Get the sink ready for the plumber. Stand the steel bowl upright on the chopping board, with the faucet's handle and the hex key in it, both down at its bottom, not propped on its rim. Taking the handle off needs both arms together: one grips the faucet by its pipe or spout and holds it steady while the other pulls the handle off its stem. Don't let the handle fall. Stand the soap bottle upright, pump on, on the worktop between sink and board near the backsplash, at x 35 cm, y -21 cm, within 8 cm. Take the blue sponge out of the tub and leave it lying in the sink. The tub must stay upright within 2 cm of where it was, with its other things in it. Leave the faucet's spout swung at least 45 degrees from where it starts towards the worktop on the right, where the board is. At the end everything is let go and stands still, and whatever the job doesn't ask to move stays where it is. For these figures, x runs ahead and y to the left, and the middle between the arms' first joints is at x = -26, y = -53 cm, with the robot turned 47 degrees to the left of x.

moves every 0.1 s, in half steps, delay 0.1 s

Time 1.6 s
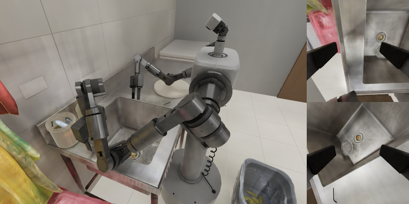C535 R465667496497585448450544574094e533639526 L426655382498600504540497592094e453636341

R522526365494470489500e489474417
R525520393497474492500e493476435
R521512420499480496500e496484452
R515506453500488497500e498490473
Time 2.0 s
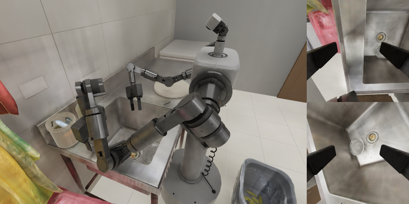C535 R469672470514582445440551561094e530634510 L426655382498600504540497592094e453636341

R505500483e498494490
hold
hold
hold
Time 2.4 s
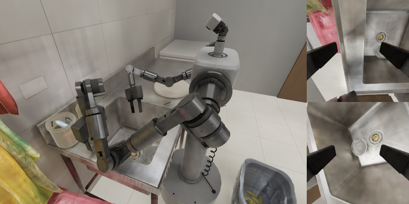C535 R470673466516582445438551559094e530632507 L426655382498600504540497592094e453636341

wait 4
R499506501e500500500
R492522506503506497500e499498501
R485546510507514490500e497496503
R482570513511518486500e494490503
R482588519517520486500e494490503
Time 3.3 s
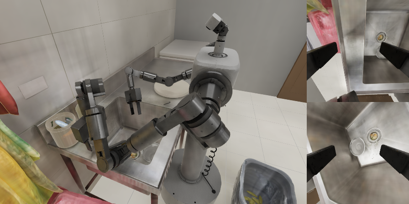C535 R468680468517584448444552565094e529631507 L426655382498600504540497592094e453636341

R492606520521518484500e494490506
R503616520524516484500e493488507
R516620515524512487500e494488506
R528620508524506490500e494488506
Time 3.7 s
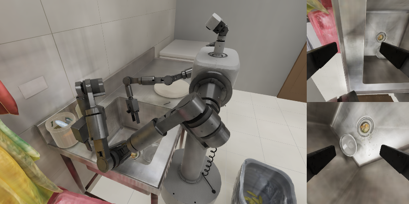C535 R467704472521589459460546579094e528629509 L426655382498600504540497592094e453636341

R537614499524498492500e493484507
R542600488521492498500e493482507
R543586478518488504500e497490503
R536568463513484510500e496488507
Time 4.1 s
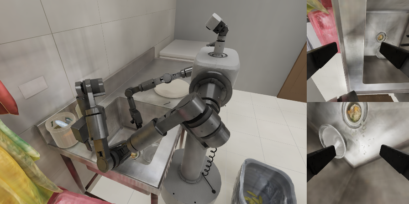C535 R475727471524594475460533585094e526625511 L426655382498600504540497592094e453636341

R537552453506480511500e499494510
R532538444500480514500e496492510
R527524443497482514500e494490509
R520512447496484513500e497492503
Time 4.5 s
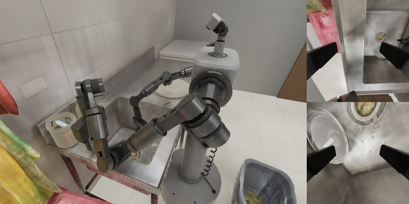C535 R483738460518597482445525580094e525623512 L426655382498600504540497592094e453636341

R515506459497488509500e497494500
R508502474499492504500e500496497
R504500490e499498501
hold
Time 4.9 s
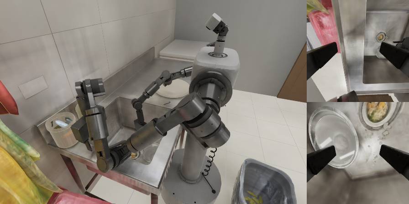C535 R485739453514597481439524575094e525622512 L426655382498600504540497592094e453636341

hold
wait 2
R501526496499502501500e510520490
R507572487497504503500e532558464
R512578484e539564457
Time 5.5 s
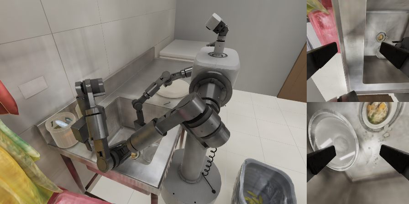C535 R484743452513597480439524576094e526624511 L426655382498600504540497592094e453636341

R510538490e519532477
R507508496
hold
hold
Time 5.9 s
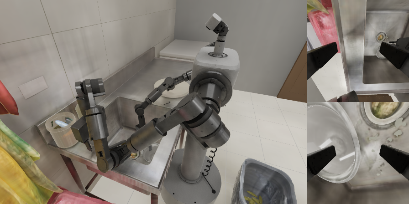C535 R487751450513597480439524576094e530631505 L426655382498600504540497592094e453636341

hold
hold
R500502500501500501460
R500502500501500501460
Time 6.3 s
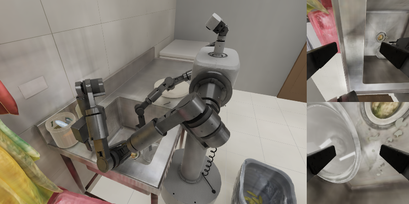C535 R487751450513597480439523576084e530631505 L426655382498600504540497592094e453636341

R500500500500500500460
R500500500500500500460
R500500500500500500461
R500500500500500500481
